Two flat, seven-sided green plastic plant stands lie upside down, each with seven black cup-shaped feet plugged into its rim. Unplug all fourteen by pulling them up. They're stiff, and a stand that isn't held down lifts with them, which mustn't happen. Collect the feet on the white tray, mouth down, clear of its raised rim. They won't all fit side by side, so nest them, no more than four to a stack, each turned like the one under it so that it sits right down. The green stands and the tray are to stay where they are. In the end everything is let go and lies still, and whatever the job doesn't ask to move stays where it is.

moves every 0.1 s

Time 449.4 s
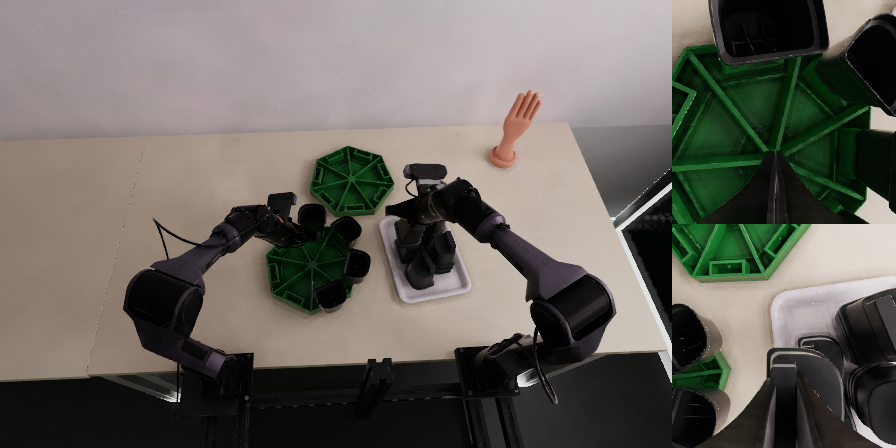C560 R543703372484590540599513509011 L478726366538590523592467478000

R505502511507494490490 L514496488494507496500
R504502509505496493490 L511495492495505497500
R503503508505497495490 L510495493496504497500
R502504508505497495490 L510495493496504497500
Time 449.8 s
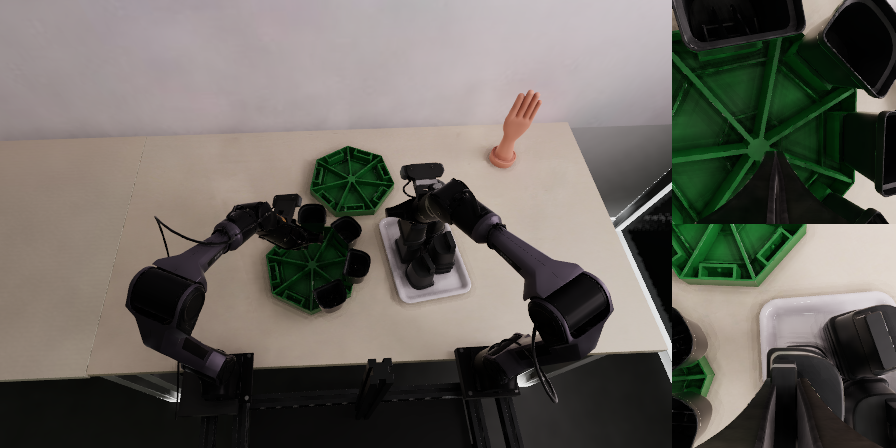C560 R544703374489590543599506514011 L480726364541590517590464474000

R502506508505497495490 L510495492496505497500
R503509507504497494490 L510495491496505497500
R504508506503498495490 L509495493496504497500
R503506505503498497490 L507495495497502498500
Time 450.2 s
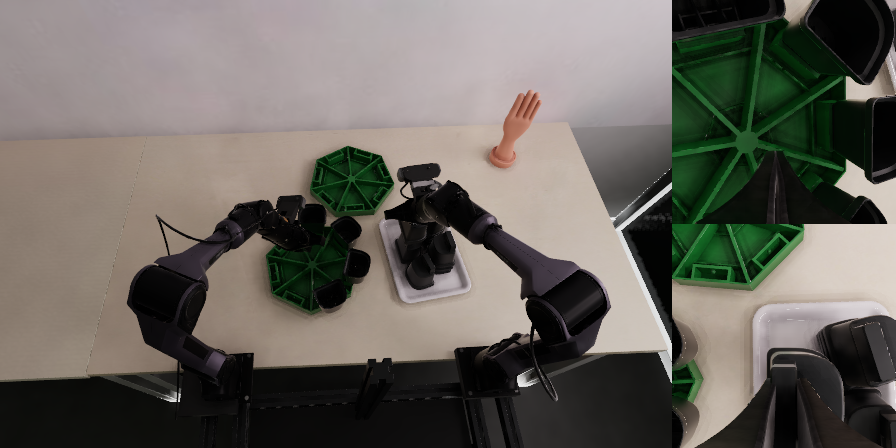C560 R544705375491589545599501517011 L482726362543589513588462470000

R502503504502499498490 L505495497
R502502503 L504496498
R502502503 L503496498
R502502503 L503496498
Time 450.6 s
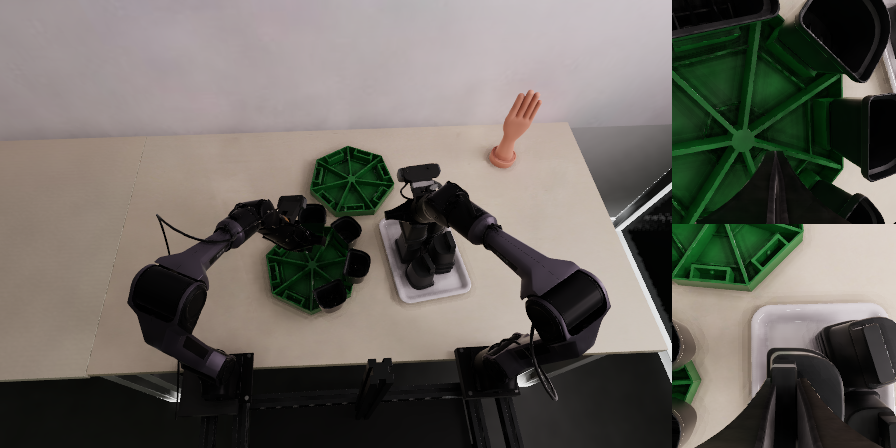C560 R544705375491589545599501517011 L483725361543589512587462470000

R501502503 L503497498
R501501502 L502498499
hold
hold
